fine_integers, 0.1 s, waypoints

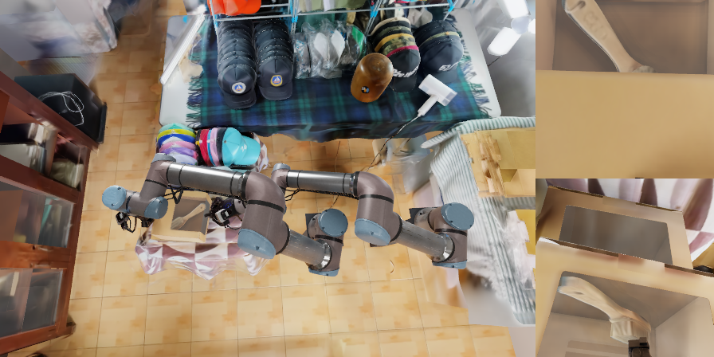R 65 765 228, -11 84 -53, -99 -13 0, 0. L 75 983 242, -1 -6 -100, -100 9 0, 0. Camera -180 516 1456, 31 -1 -95, -5 -100 0
6496,76465,22813,-17309,15171,9542,0,7537,98291,24221,20814,-22871,649,0

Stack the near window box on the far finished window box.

6630,78943,22715,-17033,15503,9305,42,7684,100552,23681,20818,-22790,748,0
